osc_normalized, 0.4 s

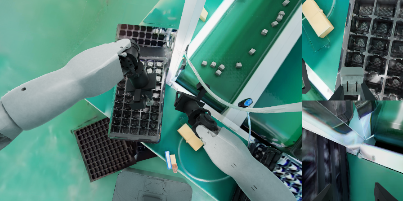R 618 -18 122, 63 34 -70, -4 -88 -47, 43. L 558 112 214, -36 -35 -87, -25 93 -27, 17. Camera 404 68 918, 20 5 -98, 19 -98 -1

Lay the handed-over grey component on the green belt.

[-0.479, 0.064, 0.322, 0.427, 0.018, 0.287, 0.02, -0.191, -0.220, 0.053, -0.330, 0.399, 0.081, 0.78]
